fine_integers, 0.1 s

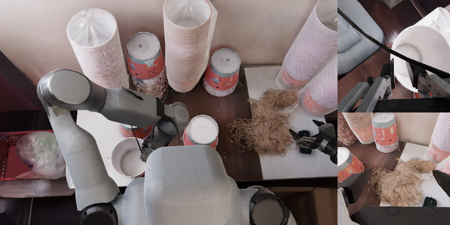R 295 -460 291, 75 29 -59, 34 -94 -3, 100. L 209 120 185, -23 36 -91, 56 81 18, 20. Camera -45 26 1333, 37 0 -93, -4 -100 -1
29476,-46022,29057,-26085,-4410,-13205,10040,20851,12040,18490,-7863,-26702,-4062,1959

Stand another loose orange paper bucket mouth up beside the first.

29476,-46022,29057,-26085,-4410,-13205,10040,24207,12156,18603,-5969,-27918,-3864,2204
